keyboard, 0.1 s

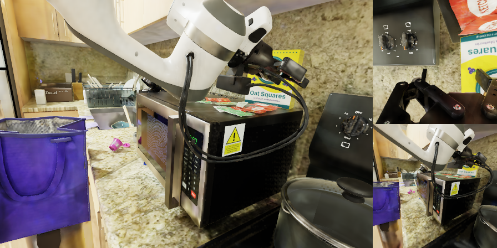R 275 18 502, 88 41 22, -24 0 97, 86. Camera 391, 2 28 96, 100 -7 0

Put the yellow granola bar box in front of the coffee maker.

> a13 r8 w4 e1 l1 x1
